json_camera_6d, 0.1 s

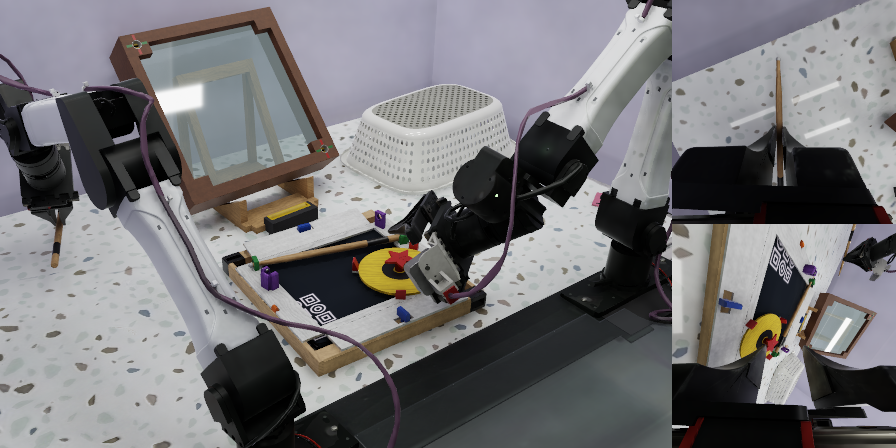R 97 33 1032, -76 37 53, -55 -80 -24, 59. L -441 -15 1209, -16 31 94, 97 -13 21, 9. Camera 654, 0 -86 -51
{"right": {"position": [0.097, 0.033, 1.032], "rotation": [-0.332, 0.474, -0.815, -0.554, -0.798, -0.238], "gripper": 0.059}, "left": {"position": [-0.441, -0.015, 1.209], "rotation": [-0.191, -0.940, 0.281, 0.968, -0.133, 0.214], "gripper": 0.009}}

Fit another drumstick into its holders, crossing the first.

{"right": {"position": [0.097, 0.033, 1.032], "rotation": [-0.331, 0.473, -0.816, -0.554, -0.798, -0.238], "gripper": 0.060}, "left": {"position": [-0.409, -0.011, 1.180], "rotation": [-0.091, -0.952, 0.291, 0.990, -0.055, 0.130], "gripper": 0.000}}
